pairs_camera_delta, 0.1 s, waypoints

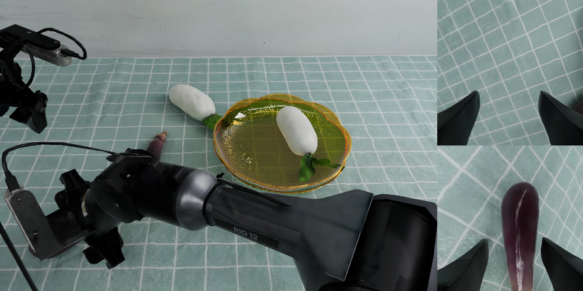R -212 131 555, -52 41 75, -51 -85 10, 59. L -315 -46 580, -3 50 86, 91 38 -19, 67. Camera 521, -1 -70 -71

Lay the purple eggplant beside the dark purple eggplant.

R: position x=+16 y=-6 z=-24 rotation rx=-0.2 ry=-0.1 rz=+0.2 grip=+1 | L: position x=+0 y=+0 z=+0 rotation rx=-0.2 ry=-0.2 rz=-0.3 grip=-1
